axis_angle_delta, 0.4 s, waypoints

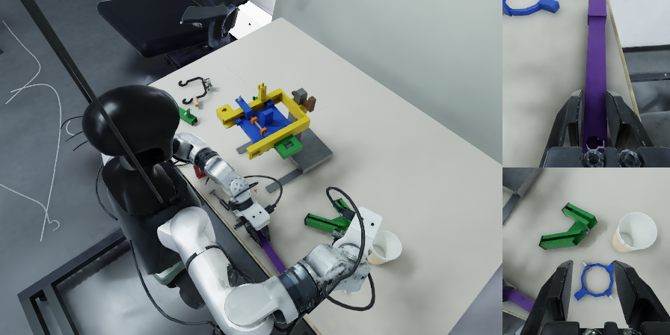R 268 -332 173, 61 19 -77, 31 -95 1, 37. L 163 -177 17, -7 -77 -63, -99 11 -2, 21. Camera -35 -357 824, 34 40 -85, 76 -65 0

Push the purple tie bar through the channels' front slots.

right position: 0.0 0.0 0.0; rotation: -0.52 0.38 -0.76 0.3
left position: 0.2 0.1 1.4; rotation: 0.52 0.81 -0.29 0.8; gripper: 0.0
